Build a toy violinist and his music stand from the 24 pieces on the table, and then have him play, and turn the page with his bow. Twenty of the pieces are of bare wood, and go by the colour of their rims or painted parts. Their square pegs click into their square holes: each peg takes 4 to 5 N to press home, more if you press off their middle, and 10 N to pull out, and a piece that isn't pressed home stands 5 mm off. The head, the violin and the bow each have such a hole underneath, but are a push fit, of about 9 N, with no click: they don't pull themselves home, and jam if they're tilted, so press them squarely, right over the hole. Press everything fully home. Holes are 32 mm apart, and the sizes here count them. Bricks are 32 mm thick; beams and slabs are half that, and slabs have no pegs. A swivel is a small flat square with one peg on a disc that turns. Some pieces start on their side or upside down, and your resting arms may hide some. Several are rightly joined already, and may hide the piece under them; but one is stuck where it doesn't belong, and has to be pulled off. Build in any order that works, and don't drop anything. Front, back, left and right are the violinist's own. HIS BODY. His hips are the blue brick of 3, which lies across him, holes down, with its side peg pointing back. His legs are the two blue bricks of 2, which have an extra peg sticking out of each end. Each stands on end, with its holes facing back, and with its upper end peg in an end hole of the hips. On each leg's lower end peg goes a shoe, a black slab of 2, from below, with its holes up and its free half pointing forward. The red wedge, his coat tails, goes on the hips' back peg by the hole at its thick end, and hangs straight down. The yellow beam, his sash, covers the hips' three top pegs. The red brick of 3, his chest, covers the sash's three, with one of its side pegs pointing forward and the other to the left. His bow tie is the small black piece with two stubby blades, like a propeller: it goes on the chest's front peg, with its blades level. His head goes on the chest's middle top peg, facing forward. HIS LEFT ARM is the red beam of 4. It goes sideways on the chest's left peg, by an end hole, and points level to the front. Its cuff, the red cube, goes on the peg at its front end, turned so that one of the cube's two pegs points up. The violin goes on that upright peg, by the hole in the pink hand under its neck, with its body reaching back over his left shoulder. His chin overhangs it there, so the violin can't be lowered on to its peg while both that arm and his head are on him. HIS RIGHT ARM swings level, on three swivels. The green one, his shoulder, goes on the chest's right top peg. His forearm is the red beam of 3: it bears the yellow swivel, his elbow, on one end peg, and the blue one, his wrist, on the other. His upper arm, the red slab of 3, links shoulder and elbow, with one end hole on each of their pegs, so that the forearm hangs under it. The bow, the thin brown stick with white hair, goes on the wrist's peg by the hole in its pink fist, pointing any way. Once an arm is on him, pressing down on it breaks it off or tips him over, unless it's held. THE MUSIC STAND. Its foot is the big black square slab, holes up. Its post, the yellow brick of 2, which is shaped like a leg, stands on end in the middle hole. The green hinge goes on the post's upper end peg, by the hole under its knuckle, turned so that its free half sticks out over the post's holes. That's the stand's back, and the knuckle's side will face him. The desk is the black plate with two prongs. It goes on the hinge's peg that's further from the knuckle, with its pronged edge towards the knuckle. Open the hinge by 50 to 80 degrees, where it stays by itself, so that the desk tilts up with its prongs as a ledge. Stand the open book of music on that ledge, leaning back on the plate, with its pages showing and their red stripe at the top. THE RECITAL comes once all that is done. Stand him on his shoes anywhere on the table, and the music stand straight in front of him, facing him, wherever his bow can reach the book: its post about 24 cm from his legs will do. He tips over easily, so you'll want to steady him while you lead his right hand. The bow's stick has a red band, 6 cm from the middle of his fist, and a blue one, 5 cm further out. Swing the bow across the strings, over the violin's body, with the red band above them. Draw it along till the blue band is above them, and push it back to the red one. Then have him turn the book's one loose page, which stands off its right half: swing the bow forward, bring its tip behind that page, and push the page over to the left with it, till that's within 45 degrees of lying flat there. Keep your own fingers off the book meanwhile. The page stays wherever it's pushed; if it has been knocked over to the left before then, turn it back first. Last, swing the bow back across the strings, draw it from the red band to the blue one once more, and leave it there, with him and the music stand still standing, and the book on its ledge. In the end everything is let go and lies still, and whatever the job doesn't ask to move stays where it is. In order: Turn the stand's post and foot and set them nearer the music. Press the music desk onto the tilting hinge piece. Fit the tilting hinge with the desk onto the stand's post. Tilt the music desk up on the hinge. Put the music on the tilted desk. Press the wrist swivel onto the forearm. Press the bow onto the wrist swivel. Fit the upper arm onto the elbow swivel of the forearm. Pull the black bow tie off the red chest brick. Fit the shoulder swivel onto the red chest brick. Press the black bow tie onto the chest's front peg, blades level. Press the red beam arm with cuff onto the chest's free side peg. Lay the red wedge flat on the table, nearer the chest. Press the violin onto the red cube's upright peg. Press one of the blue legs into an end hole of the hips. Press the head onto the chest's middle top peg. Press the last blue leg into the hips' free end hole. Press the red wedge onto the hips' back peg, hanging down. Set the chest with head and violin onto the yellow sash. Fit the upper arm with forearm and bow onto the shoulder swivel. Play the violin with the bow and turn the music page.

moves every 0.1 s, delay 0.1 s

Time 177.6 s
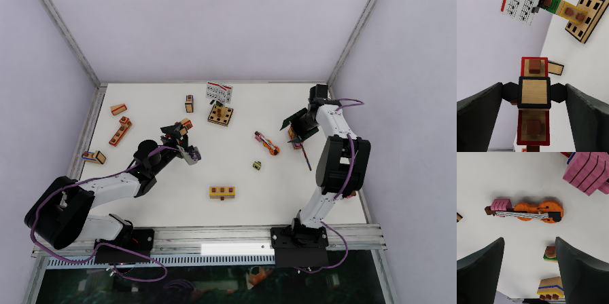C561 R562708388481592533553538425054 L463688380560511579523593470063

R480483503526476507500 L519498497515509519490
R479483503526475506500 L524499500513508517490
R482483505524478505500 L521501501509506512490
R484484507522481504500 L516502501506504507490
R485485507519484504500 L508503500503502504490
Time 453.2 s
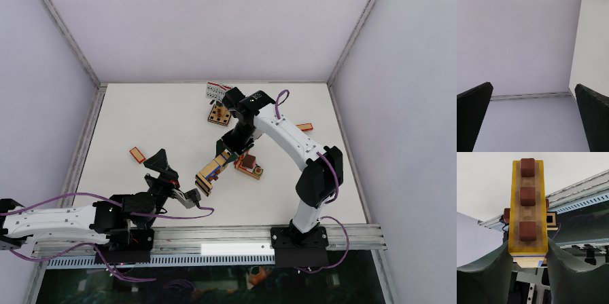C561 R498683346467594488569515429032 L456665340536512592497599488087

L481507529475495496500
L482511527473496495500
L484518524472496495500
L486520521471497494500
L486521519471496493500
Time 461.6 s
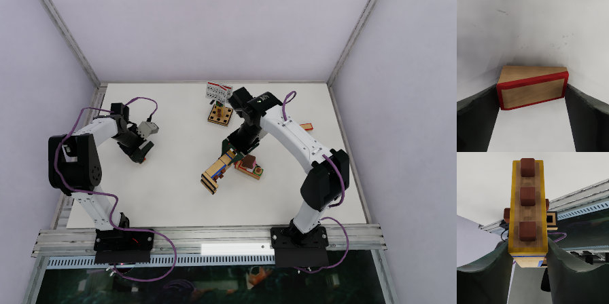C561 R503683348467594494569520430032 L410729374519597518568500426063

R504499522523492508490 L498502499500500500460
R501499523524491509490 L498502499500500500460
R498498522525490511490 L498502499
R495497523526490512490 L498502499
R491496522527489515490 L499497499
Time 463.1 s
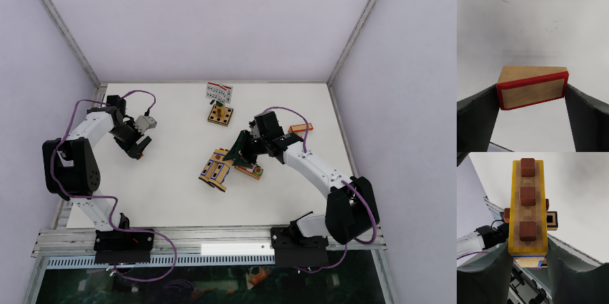C561 R502692352427564522562577482032 L411718373519597517567500426063

R476483504516484520490 L522445485504511495490
R480485504513487516490 L519451491505510496490
R480488502512487516490 L521450491506511495490
R479490501512486516490 L523452487506513495490
R478492498512484517490 L528448483506515495490
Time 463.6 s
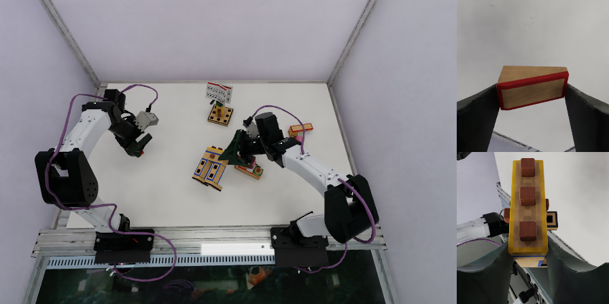C561 R497690352416551519551586496032 L416707369524596517561499421063

R480492499510487515490 L523454487506512495490
R481489498510487515490 L525453485507513495490
R481487497511486516490 L526455483507513496490
R479488496510485516490 L530453479507515496490
R482490496509487514490 L525457483507513496490
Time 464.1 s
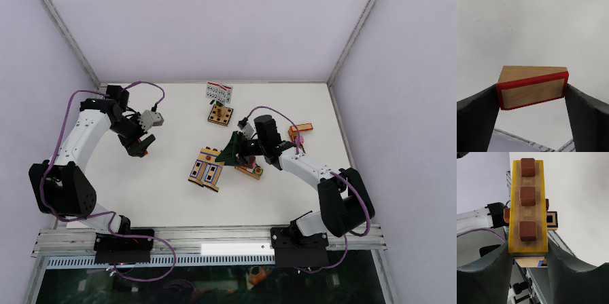C561 R494691351409539513540591506032 L425696364530594517549500413063

R482490494508487513490 L525457482507513496490
R483488493508487514490 L526458480507513497490
R482488492507486514490 L532457476507515498490
R485490493506488512490 L526462481507512497490
R486490493505489512490 L525462479507512498490
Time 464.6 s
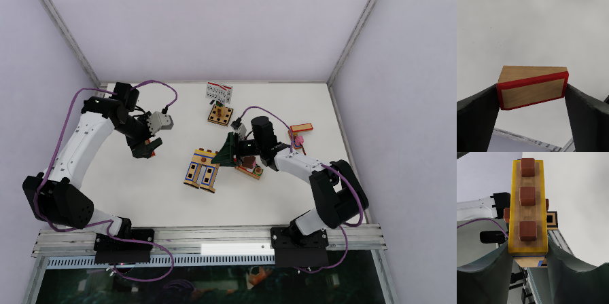C561 R490691349405529505530594514032 L435686358534592516534504406063

R486489492506489512490 L525463478507512499490
R485489491506488512490 L531461475508513500490
R487491492505489510490 L524465479507510500490
R488490492505489510490 L521467479508508501490
R489489492505489511490 L520469479508508502490
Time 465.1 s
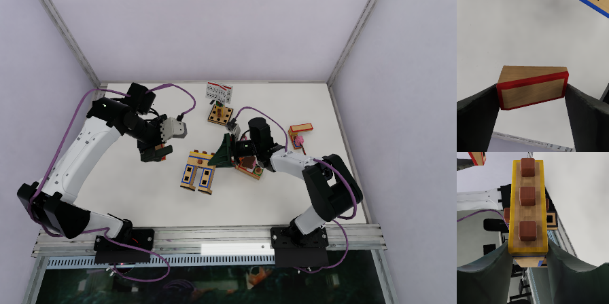C561 R487690348402522498521596519032 L447678351538591515517509402063

R488489491505489511490 L526468476509510503490
R489491492504490509490 L520471480508508502490
R489486489504491508490 L519472481509507503490
R489481488504492508490 L520476481509506504490
R488477487504492508490 L525476479510508505490
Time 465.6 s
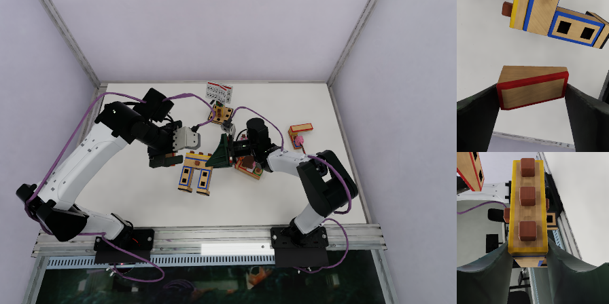C561 R484688346402515491513597521032 L458673344537592514502514401063

R490480490504494507490 L529481479510509505490
R493483494504495506490 L523488486509505506490
R495484497505496505490 L518494491508503506490
R496485498505497505490 L514494495507502505490
R496486498505497505490 L510490499507500502490
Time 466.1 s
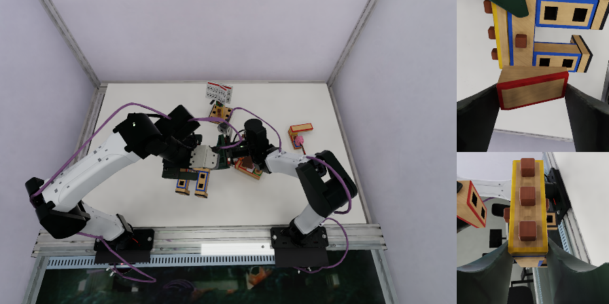C561 R483686343402513488510597520032 L469672335531594515486521403063

R496486498505497505490 L508491502507499500490
R496486498505497505490 L506492504506498498490
R496488499505497504490 L506494504505498498490
R497491500504498503490 L507497505505498498490
R498493502503500502490 L507500504504499498490
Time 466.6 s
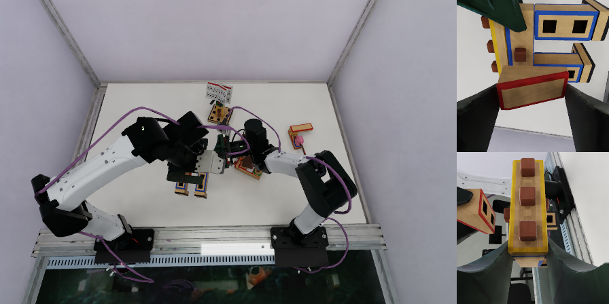C561 R482684342402510486507597523032 L471673334529594518485523404063

R499496502 L506503503503499499490
L505502503503499499490
L505498503503499498490
L504496503503499498490
L503495503503499498490
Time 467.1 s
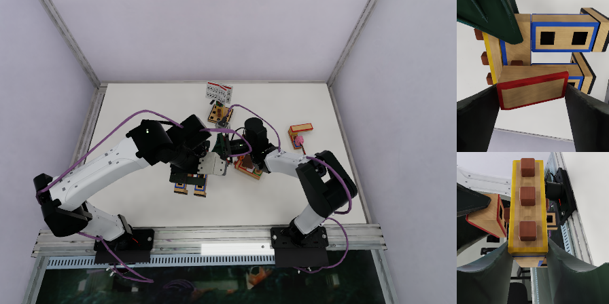C561 R482682342401509485505597525032 L473675334529594518485523404063

R499501501 L502495503503499499490
R499502502 L502495502503499499490
R500502502 L501495502503499499490
R500502502 L501495502
R500501502 L501495502
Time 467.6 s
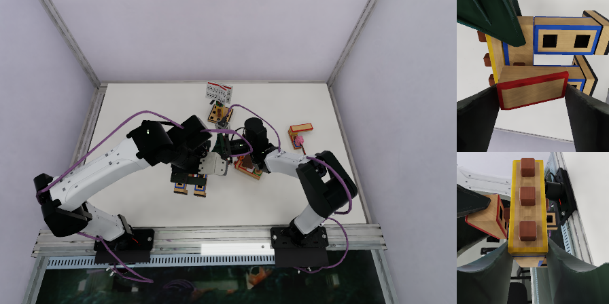C561 R482682342401509485505597525032 L473675334529593520485525404063

R500501502 L500496501
L501496500
L501496500
L501496500
L500496500
L500496500
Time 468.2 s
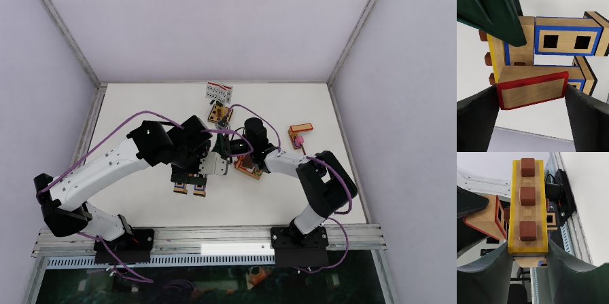C561 R481682343401509486505597525032 L473675335529593521486526404063

L500496500
L500496500
L500497500
L500498500
hold
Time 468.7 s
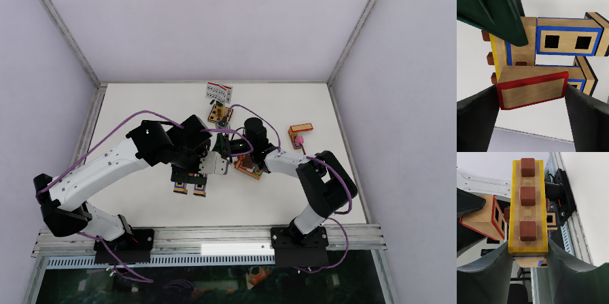C561 R481682343401509486505597525032 L473674335530593521486526405063

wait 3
L500501500
L501502500
L501503501
L500504502
L500504502
L499504502
L499505501
L499505500
L500505500
L499505500
L499505500
L499506499
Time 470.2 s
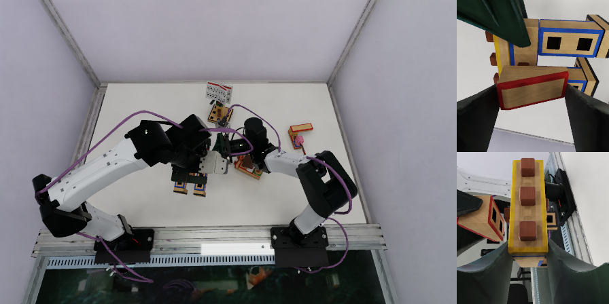C561 R481682343401509486505597525032 L474673335531592522486528405063

L499506499
L499505499
L499502499
hold
hold
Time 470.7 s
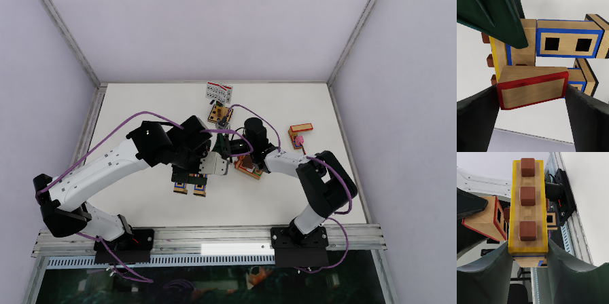C561 R481682343401509486505597525032 L474675335531593521486527405063

L499502500
L499503501
L499502501
L500501502
hold
L501500501
L500502501
